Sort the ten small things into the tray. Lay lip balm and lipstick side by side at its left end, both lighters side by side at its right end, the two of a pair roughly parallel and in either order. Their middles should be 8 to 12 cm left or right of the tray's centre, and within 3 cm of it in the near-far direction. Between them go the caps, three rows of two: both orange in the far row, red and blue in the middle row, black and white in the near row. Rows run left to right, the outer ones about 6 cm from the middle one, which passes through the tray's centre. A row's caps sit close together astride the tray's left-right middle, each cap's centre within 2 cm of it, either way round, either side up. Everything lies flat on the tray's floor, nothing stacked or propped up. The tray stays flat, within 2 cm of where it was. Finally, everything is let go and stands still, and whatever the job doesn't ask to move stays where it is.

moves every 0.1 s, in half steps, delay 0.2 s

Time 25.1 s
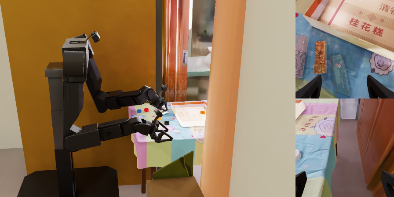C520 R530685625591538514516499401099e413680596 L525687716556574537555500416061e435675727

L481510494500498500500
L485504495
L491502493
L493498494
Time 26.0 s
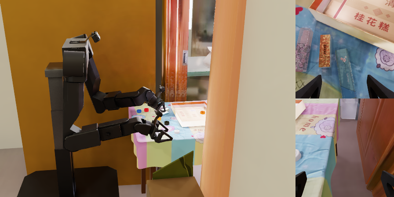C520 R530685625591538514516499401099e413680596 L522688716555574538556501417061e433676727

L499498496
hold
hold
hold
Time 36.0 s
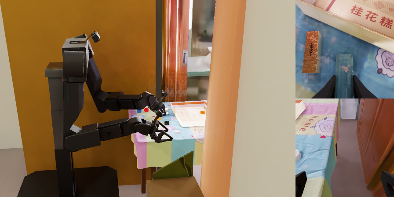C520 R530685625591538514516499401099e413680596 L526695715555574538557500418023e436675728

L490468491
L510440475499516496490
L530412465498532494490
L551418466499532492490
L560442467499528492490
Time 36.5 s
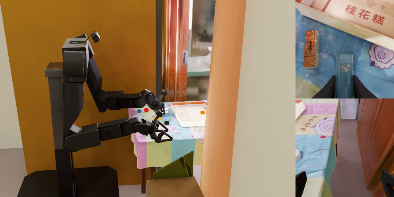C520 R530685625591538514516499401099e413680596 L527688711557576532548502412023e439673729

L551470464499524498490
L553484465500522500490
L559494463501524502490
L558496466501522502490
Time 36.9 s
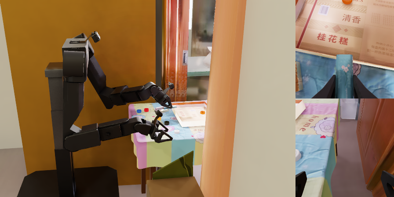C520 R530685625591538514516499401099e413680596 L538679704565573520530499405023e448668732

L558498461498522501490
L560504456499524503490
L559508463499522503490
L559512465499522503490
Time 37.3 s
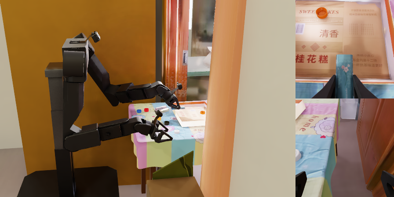C520 R530685625591538514516499401099e413680596 L550678697567573508512500401023e456663732

L559518463499524503490
L556518466500522504490
L551528472500520504490
L546536474499520503490
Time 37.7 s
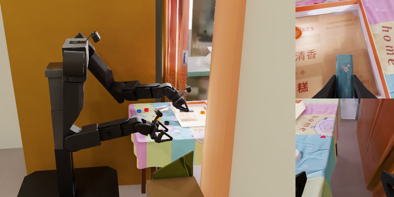C520 R530685625591538514516499401099e413680596 L562680690568573496494501400023e463657731

L535542480500516504490
L525534486500512506490
L517528487500504504490
L513524489
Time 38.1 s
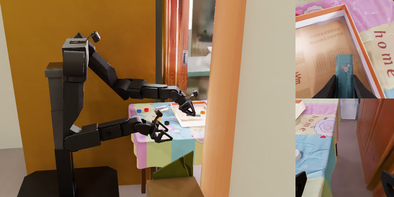C520 R530685625591538514516499401099e413680596 L570686687567574488481501402023e469652729

L503524484e512490491
L501522487e511488496
L507512495
L506514498
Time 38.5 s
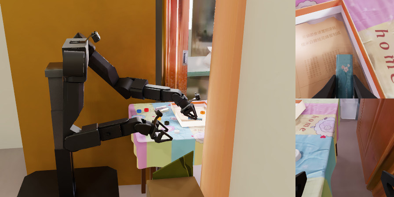C520 R530685625591538514516499401099e413680596 L572690685566574487480501402023e471650728

L505518496
L503518490
L503514486
L500506483
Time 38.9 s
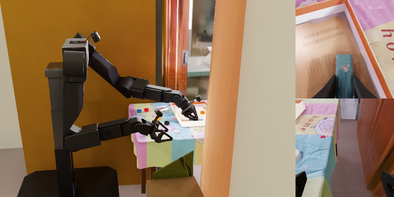C520 R530685625591538514516499401099e413680596 L573693687567574489482502402023e472648728

L499502485
L499498485
L499498485
L499498485
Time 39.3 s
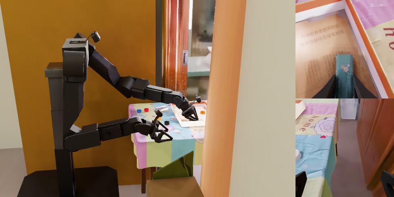C520 R530685625591538514516499401099e413680596 L574693687566574489481502402023e473648727

L499498485
L500498487
L500500494
hold
hold
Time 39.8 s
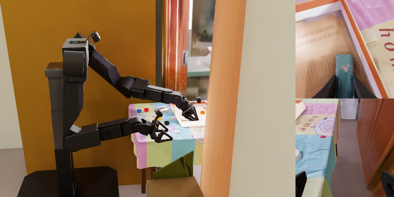C520 R530685625591538514516499401099e413680596 L574693685566574488481501402023e473648726

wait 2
L500500500500500500514
L500500500500500500513
L500500500500500500510
hold
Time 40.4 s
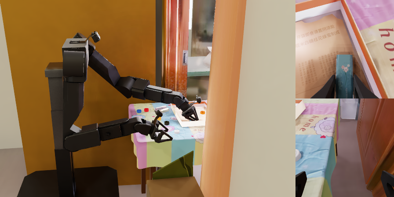C520 R530685625591538514516499401099e413680596 L574693685566574488481501402034e473648726

hold
hold
R476488488500500504500 L514484497498500488500
R452474473500500511500 L528470494495500474500
R458466473500502506500 L521476494495502481500
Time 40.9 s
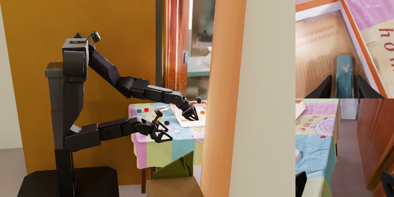C520 R529685625591540514516499401099e412680595 L575692685569571487481501402034e473648726

R454468464498502505500 L519476495495502481500
R448468468499502509500 L527464498494498472500
R456470467498502505500 L520474501495498481500
R457472471498500505500 L482478487504504505500
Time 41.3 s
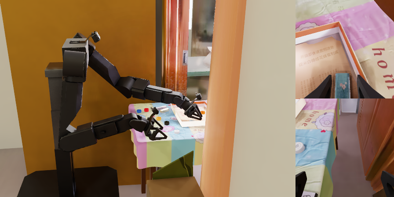C520 R520680620587547514515500401099e407678592 L580685683581557483480500402034e473648726

R452472469499500509500 L454472481508508522500
R453472466498502507500 L460448472506512511500
R456478469498502507500 L456462474505510509500
R458482473498502507500 L440490478508508516500e491506521
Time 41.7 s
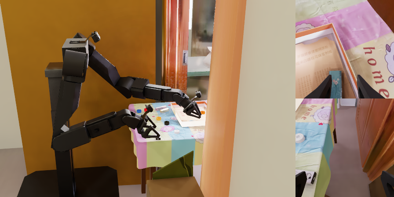C520 R511676615584552513515500401099e400676588 L575680678574565481475500403034e473648726

R451484467496502508500 L430498468509510518500e489508517
R466490478 L456494480507510508500
R487492488 L460496479505508507500
R499496496 L445508478508508516500
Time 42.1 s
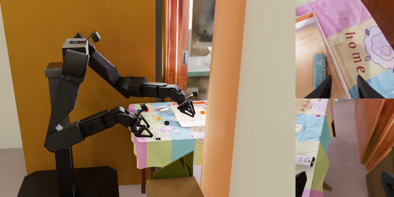C520 R504674611582557512515500401099e395674584 L565678672564574480470501405034e472649728

R499496496 L433508463507510519500
R499496496 L457502476504506509500
R499496496 L460504472504508509500
L448512464506508517500
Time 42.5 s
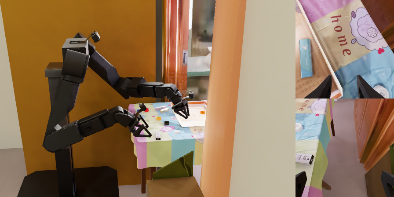C520 R504673610582556512515500401099e394673584 L555680668554582482465501406034e472650727

L444512453506510515500
L454508457504510509500e503498490
L466514472504508509500e507492497
L475520484506508511500
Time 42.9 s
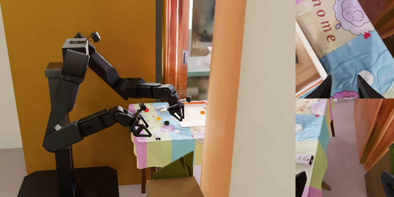C520 R504673610582556512514500401099e394673584 L546682661543588482461501408034e472650725

L486512492505504507500
L489514493503502507500
L488516490503502507500e513486500
L488514492503502507500e513482501
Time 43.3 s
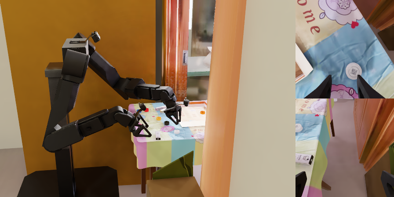C520 R504673610582556512514500401099e394673583 L543685658537591483458500409034e473649724

L496510500507504502500
L495512504504500505500
L492516501502500506500
L495510498e512484504
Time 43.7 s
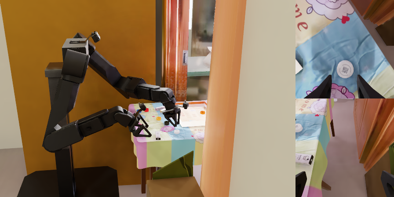C520 R504673610582556512514500401099e394673583 L540687656533593484456500410034e475646723

L497506497e510484505
L506500511507502497500
L506502515
L505502513
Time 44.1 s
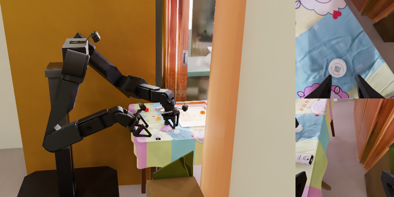C520 R504673610582556512514500401099e394673583 L539688653530594483454498411034e476645722

L504502511
L504502509
L502502510
L502502510
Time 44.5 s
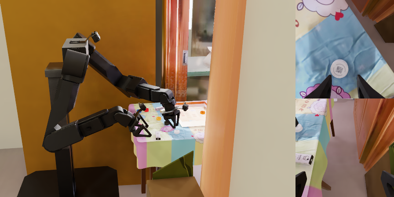C520 R504673610582556512514500401099e394673583 L539688654531594483454499411034e476645723

L500502506
hold
hold
hold
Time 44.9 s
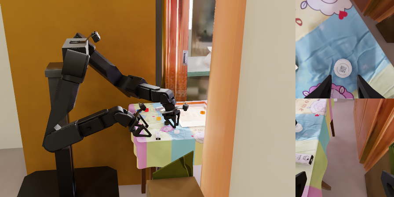C520 R504673610582556512514500401099e394673583 L540688655531594484455500411034e476645723

L501510497500500500514
L506520498498500501514
L504520499498500501508
L500520496
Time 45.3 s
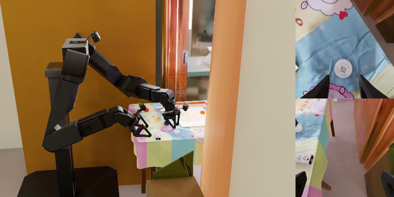C520 R504673610582556512514500401099e394673583 L541689655532594484455500411047e476645723

L498520490e508490493
L499524492e508490493
L502520495
L509512495
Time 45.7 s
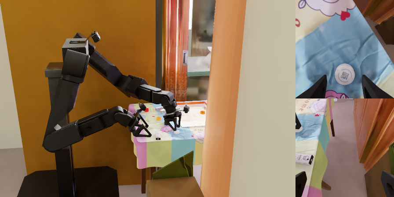C520 R504673610582556512514500401099e394673583 L540694655530594484455499411047e476644723

L507512491
L503508486
L500502483
L498496484
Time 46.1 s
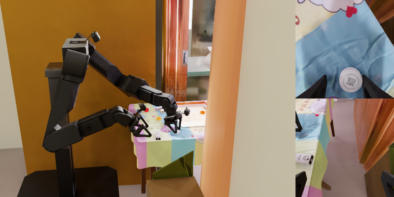C520 R504673610582556512514500401099e394673583 L542696657531594485456500410047e477644722

L498496484
L498496484
L498496484
L498496488
L500498496
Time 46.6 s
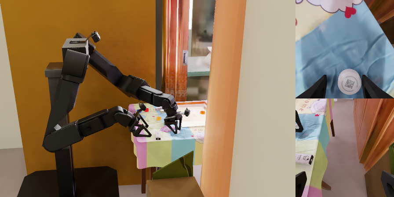C520 R504673610582556512514500401099e394673583 L542696655531594485456500410047e477644722

hold
hold
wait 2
L500500500500500500473
L499500498500500500473
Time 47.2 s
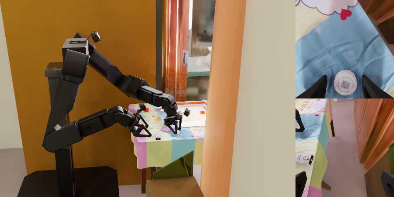C520 R504673610582556512514500401099e394673583 L542696655531594484455500411047e477644721

L500500500500500500484
L500500500500500500493
L500500500500500500493
L500500500500500500493
